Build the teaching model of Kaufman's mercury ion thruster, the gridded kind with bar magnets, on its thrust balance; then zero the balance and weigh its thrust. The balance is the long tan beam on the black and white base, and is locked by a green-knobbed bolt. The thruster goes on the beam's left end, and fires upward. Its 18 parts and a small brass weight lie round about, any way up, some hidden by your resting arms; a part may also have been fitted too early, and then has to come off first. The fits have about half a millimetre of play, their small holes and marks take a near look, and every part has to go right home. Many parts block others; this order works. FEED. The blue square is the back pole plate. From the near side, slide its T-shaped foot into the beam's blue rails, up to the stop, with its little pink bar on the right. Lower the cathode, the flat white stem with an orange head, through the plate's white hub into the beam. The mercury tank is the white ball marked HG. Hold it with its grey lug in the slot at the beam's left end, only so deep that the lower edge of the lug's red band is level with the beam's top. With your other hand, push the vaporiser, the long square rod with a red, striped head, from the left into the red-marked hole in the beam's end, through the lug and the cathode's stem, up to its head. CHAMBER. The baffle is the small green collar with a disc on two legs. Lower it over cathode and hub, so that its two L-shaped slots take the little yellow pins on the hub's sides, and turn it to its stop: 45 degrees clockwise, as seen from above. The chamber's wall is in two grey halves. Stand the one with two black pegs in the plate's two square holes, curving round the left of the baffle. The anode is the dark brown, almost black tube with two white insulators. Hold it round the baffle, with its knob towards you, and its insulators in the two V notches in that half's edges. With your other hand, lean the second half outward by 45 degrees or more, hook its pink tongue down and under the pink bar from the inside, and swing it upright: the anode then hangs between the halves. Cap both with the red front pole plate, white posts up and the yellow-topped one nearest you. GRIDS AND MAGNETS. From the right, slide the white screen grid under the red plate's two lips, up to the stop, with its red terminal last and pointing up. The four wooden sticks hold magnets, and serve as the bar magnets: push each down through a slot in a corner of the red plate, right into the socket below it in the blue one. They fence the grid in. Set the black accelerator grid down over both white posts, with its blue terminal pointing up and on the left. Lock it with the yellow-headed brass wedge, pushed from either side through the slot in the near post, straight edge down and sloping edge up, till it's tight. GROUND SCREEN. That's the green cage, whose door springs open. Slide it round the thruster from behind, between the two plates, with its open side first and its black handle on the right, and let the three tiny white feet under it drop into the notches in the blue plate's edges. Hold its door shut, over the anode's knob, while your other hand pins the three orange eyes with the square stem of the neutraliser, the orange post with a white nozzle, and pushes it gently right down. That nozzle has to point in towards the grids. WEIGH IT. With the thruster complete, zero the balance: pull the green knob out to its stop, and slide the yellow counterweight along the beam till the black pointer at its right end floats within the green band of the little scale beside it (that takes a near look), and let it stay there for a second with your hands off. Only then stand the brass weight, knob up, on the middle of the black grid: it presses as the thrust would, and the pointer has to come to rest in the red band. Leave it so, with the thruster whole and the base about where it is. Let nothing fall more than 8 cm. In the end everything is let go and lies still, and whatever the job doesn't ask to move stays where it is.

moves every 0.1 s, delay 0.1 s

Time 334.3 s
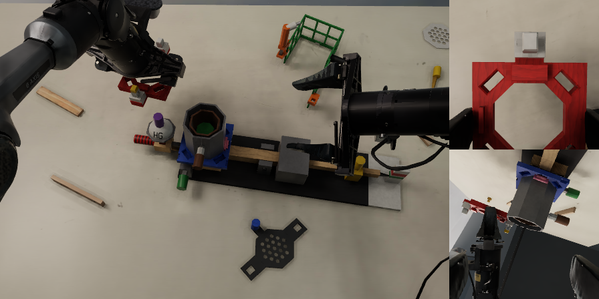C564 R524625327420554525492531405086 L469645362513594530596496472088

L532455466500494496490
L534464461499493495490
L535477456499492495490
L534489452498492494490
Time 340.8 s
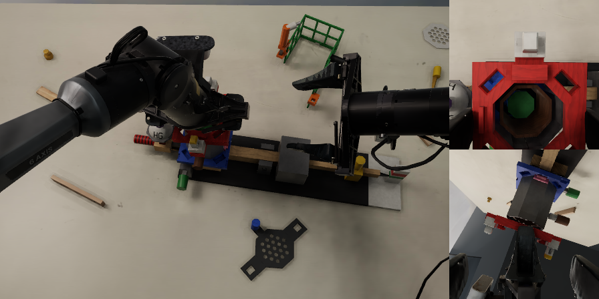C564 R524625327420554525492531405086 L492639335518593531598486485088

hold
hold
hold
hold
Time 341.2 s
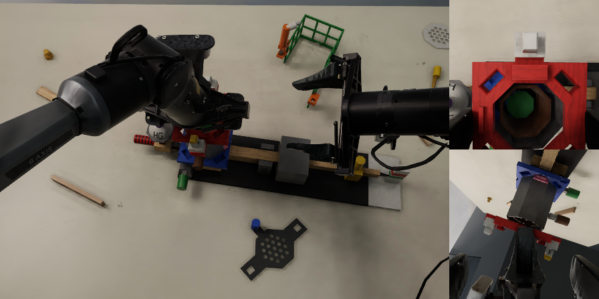C564 R524625327420554525492531405086 L492638335518593531598486486088

hold
L499501501500500501490
L499501501500499503490
L499501501500499504490
L500501500501499505490
L501501499501500505490
L501501499501500504490
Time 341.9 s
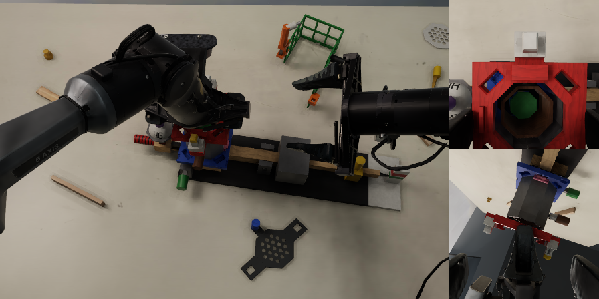C564 R524625327420554525492531405086 L492639336514594530599489486088

L501501499501500503490
hold
hold
hold
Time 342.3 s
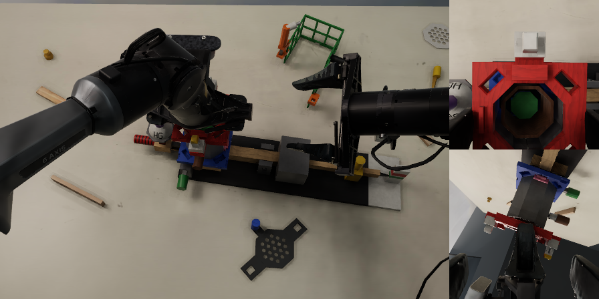C564 R524625327420554525492531405086 L492639336511594531599492487088

hold
hold
hold
hold
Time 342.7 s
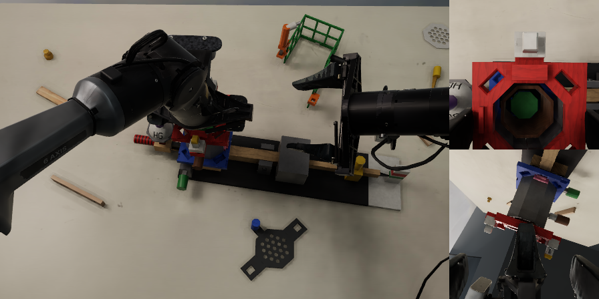C564 R524625327420554525492531405086 L492639335511594531599493486088

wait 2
L500501500500500501490
L500501500500501503490
L500501500500501504490
L500501500500500504490
L500501500500500504490
L500501500501500504490
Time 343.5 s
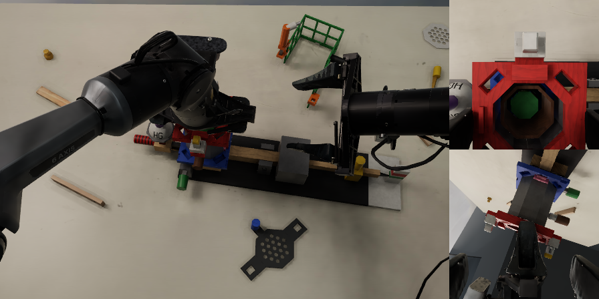C564 R524625327420554525492531405086 L492639335507595531599497486088

L500501500501500504490
L500501500501500503490
L499501500
hold
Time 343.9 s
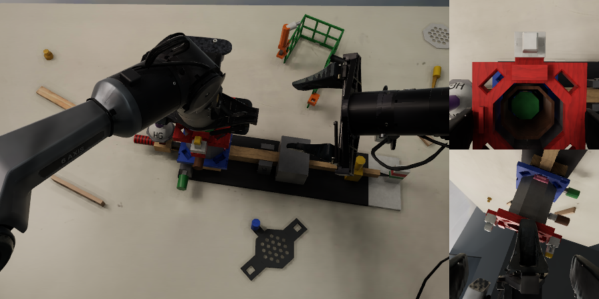C564 R524625327420554525492531405086 L492640335504595532599501485088

hold
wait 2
L499502500500500502490
L499502500
L500502500
